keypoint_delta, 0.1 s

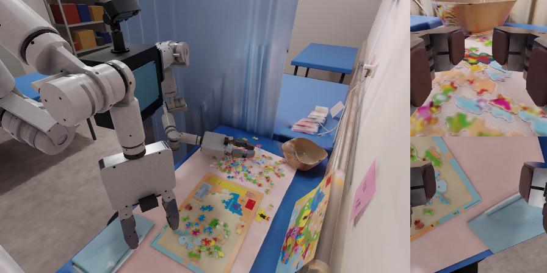R -146 587 376, 2 100 -2, -90 0 -44, 101. L 263 759 971, 98 12 -14, -15 4 -99, 39. Camera 812, 0 56 83, 100 0 0

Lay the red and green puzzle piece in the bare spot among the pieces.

R497501501 L505507450496497493500498483
